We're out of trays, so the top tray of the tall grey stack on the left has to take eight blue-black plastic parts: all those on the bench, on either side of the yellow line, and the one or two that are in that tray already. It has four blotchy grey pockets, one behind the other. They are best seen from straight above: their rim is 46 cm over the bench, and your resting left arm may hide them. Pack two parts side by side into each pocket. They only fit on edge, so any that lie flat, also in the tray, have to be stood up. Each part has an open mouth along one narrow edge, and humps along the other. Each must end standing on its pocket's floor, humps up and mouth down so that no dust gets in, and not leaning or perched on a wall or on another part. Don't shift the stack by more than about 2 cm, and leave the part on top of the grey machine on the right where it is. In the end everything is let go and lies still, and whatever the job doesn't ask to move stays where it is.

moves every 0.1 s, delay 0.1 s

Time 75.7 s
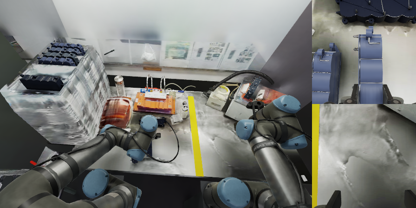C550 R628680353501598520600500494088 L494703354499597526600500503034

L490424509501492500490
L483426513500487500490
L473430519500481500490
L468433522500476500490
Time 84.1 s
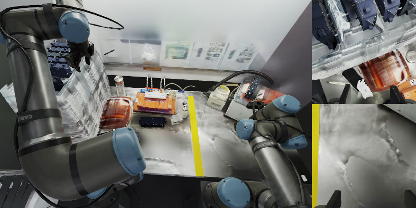C550 R628680353501598520600500494088 L425610388478597513552500586060

L549545472500519500500
L543551471500519500500
L535558471500520500500
L531560471500520500500
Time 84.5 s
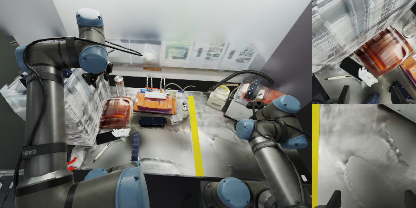C550 R628680353501598520600500494088 L440629377482597518571500571061

L529561472500520500500
L529561472500519500500
L529561471500520500500
L529562471500520500500
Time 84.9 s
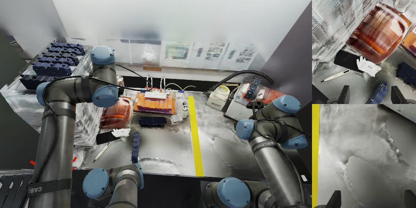C550 R628680353501598520600500494088 L450651367486597522586500551061

L529561471500520500500
L530561472500519500500
L529561471500519500500
L529562471500520500500
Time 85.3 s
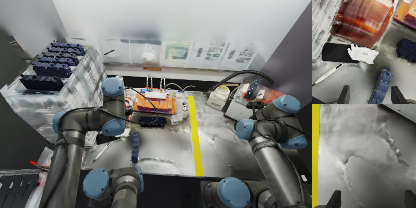C550 R628680353501598520600500494088 L460674356492597524596500529061

L529562471500520500500
L529561472500519500500
L527560475500517500500
L524560478500515500500
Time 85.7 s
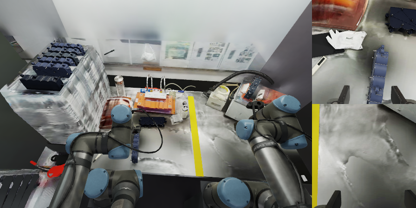C550 R628680353501598520600500494088 L468693347497597525600501509061

L516555488500510500500
L510551495500506500500
L503537502
L502527502
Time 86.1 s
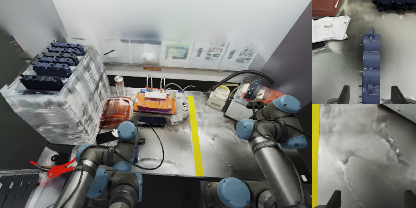C550 R628680353501598520600500494088 L473712344500597526600501499061

L500511502
L500505500
hold
hold
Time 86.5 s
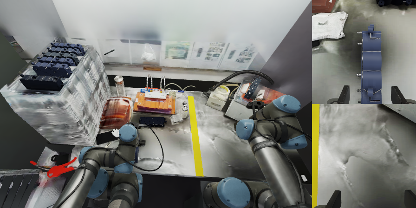C550 R628680353501598520600500494088 L472714344500597526600501499061

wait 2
L501505504
L501508509500501499500
L501513511
L501514509
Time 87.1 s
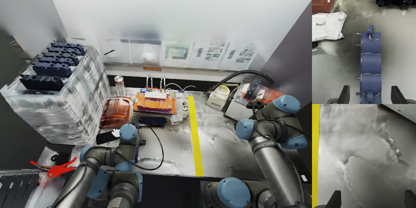C550 R628680353501598520600500494088 L473718347501597526600500498061

L501514505
L501513504
L500507502
L500503501
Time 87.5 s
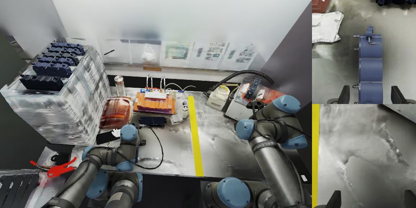C550 R628680353501598520600500494088 L473722348501597526600500498061

L500499501501500501460
L500500500500500501460
L500500501500500500460
L499499501500500500460
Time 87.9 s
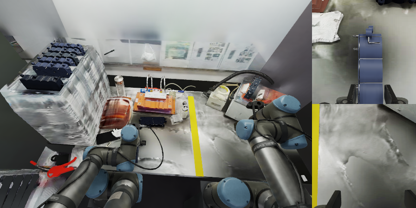C550 R628680353501598520600500494088 L473722348500597526600500498035

L500499501500500500466
L500500500500500500466
L500500500500500500466
hold
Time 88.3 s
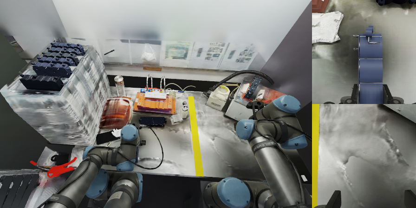C550 R628680353501598520600500494088 L473721348501597526600500498035

hold
hold
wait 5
L500493500
L500486500
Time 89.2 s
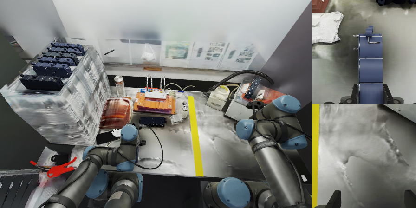C550 R628680353501598520600500494088 L473721348500597525600500498035

L500465501
L500451501
L499433503501498500490
L498427503501497500490
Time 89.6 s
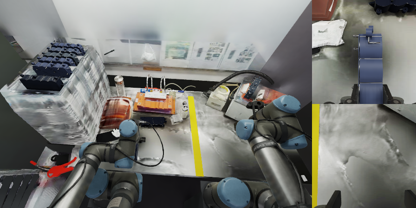C550 R628680353501598520600500494088 L473703348500597526600500499035

R494501502499498500500 L492422509501491500490
R488502503499496500500 L488423512500486500490
R471505508499491499500 L482426520500478500490
R459507511499487499500 L479429523500473500490
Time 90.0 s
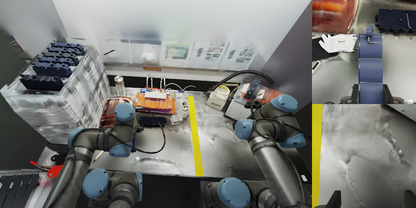C550 R624680355501598520600500499088 L469678352496597526599500514035

R442510515498481498500 L476431526500469500490
R436511517497477498500 L476431525500468500490
R430513518497475497500 L476430526500468500490
R430513518497474497500 L476430526500468500490
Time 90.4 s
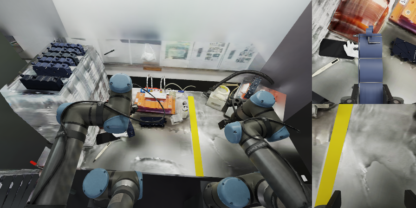C550 R602684361498599516597498525088 L461654362487597522586500551035

R429512519498474497500 L476430526500468500490
R429512519498474498500 L476430525500467500490
R429512519498474498500 L476430525500467500490
R429512519497473497500 L476431525500468500490
